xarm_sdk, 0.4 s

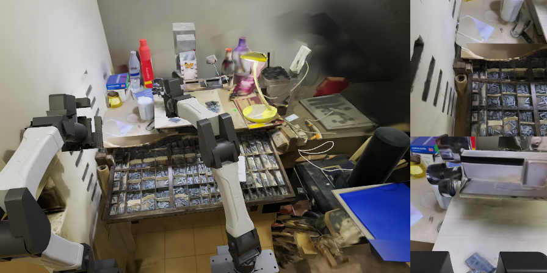R 580 -43 178, 85 14 -50, 16 -99 0, 11. L 339 234 226, 74 1 -67, 2 -100 1, 73. Camera -321 -75 776, 77 -9 -63, -12 -99 0
right.set_servo_cartesian([580.5, -42.9, 178.4, -179.7, -60.0, 9.1])
right.set_gripper_position(128)
left.set_servo_cartesian([339.5, 234.0, 226.4, 178.8, -47.9, 2.1])
left.set_gripper_position(841)

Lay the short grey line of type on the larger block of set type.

right.set_servo_cartesian([600.2, -41.7, 157.0, -180.2, -58.4, 9.7])
right.set_gripper_position(0)
left.set_servo_cartesian([339.4, 234.0, 226.2, 178.8, -47.8, 2.1])
